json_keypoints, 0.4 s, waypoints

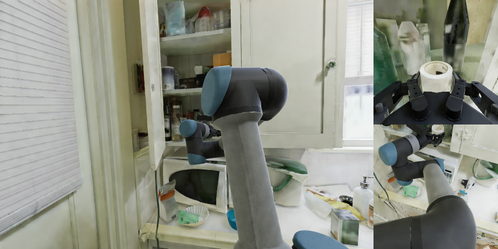R 602 -233 404, 35 -91 -23, -93 -36 0, 57. Camera -157 427 554, 85 -52 -9, -52 -85 -3
{"arm": {"points": [559.5, -123.7, 430.6, 638.0, -218.6, 403.6, 566.1, -246.6, 403.5]}}

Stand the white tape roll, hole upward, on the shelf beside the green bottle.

{"arm": {"points": [567.8, -141.3, 418.6, 627.6, -243.5, 391.6, 592.8, -257.0, 391.5]}}
